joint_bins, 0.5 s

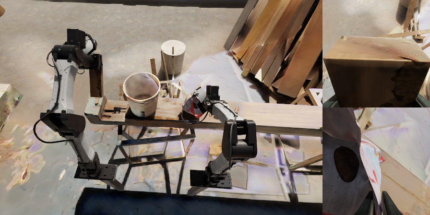R joints 4 93 56 -15 1 -37, 415 -273 103, 62 3 -78, 52 -77 38, 10. L joints 2 105 130 -76 -1 1, 439 317 350, 63 4 -78, 4 -100 -2, 56. Camera -166 -48 925, 54 3 -84, 6 -100 1

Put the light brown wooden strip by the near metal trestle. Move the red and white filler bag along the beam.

138 127 128 122 157 159 0 126 146 114 127 127 127 39
